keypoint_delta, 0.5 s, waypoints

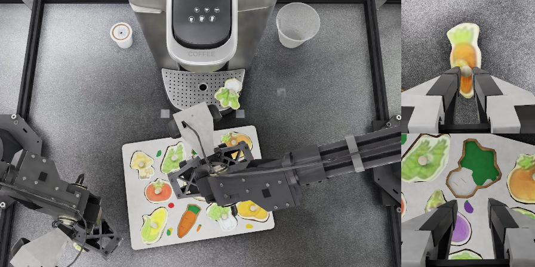R 0 716 128, -13 94 33, 91 -2 40, 28. L -233 747 -9, -18 96 -20, -79 -2 61, 10. Camera 792, -1 97 25, 100 1 0

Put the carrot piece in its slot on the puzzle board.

R562521531455454557460454568 L515474519568500460560498507
